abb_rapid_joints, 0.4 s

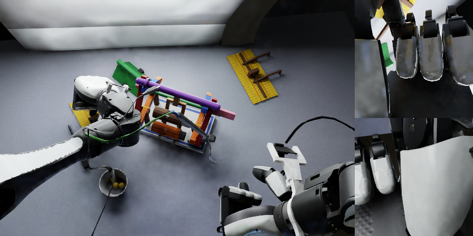R joints 2 -41 21 -156 68 6, 272 -104 185, 62 -16 -77, 50 -68 54, 20, tips 22 97 80, 27 54 85, 23 74 8, 40 72 -2, 58 70 -13. L joints 33 -87 83 -106 -69 158, 491 241 19, 1 1 -100, 88 47 1, 11, tips 34 -90 67, 35 -58 74, 15 -76 6, 30 -74 -6, 46 -72 -18. Camera 166 40 744, 40 -2 -92, -6 -100 0
T_ROB_R: MoveAbsJ [2.0,-41.4,21.5,-156.0,68.2,5.6], vmax, fine, tool0;
T_ROB_R: g_MoveTo 20.1;
T_ROB_R: Set_thumb [22.5,96.6,79.6];
T_ROB_R: Set_index [27.0,53.6,85.0];
T_ROB_R: Set_middle [23.1,74.4,8.0];
T_ROB_R: Set_ring [40.5,72.0,-2.3];
T_ROB_R: Set_little [57.7,69.7,-13.0];
T_ROB_L: MoveAbsJ [32.9,-86.5,82.9,-106.1,-68.5,157.5], vmax, fine, tool0;
T_ROB_L: g_MoveTo 10.7;
T_ROB_L: Set_thumb [34.4,-90.1,67.5];
T_ROB_L: Set_index [35.4,-57.7,73.6];
T_ROB_L: Set_middle [15.0,-75.9,5.8];
T_ROB_L: Set_ring [30.1,-74.2,-5.6];
T_ROB_L: Set_little [45.5,-72.4,-17.9];

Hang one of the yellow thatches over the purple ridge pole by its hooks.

T_ROB_R: g_MoveTo 25.9;
T_ROB_R: Set_thumb [22.5,96.1,79.5];
T_ROB_R: Set_index [27.1,54.4,84.6];
T_ROB_L: MoveAbsJ [28.6,-83.0,78.2,-108.4,-70.6,161.6], vmax, fine, tool0;
T_ROB_L: g_MoveTo 0.0;
T_ROB_L: Set_middle [14.9,-75.9,5.7];
